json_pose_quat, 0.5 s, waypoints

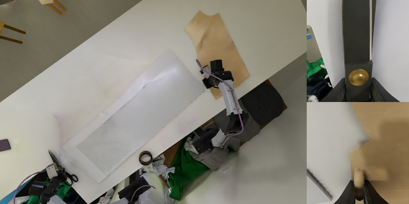R 346 -515 15, -18 0 -98, -8 -100 1, 8. L 402 599 14, 13 -3 -99, -16 -99 0, 25. Camera 651 -161 1159, -18 1 -98, -55 -83 9
{"right": {"position": [0.346, -0.515, 0.015], "rotation": [0.002, 0.995, -0.041, -0.093], "gripper": 0.008}, "left": {"position": [0.402, 0.599, 0.014], "rotation": [0.008, 0.994, -0.081, 0.068], "gripper": 0.025}}

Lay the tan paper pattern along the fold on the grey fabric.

{"right": {"position": [0.354, -0.487, 0.048], "rotation": [-0.007, 0.992, -0.081, -0.093], "gripper": 0.000}, "left": {"position": [0.399, 0.594, 0.043], "rotation": [0.007, 0.995, -0.081, 0.063], "gripper": 0.000}}
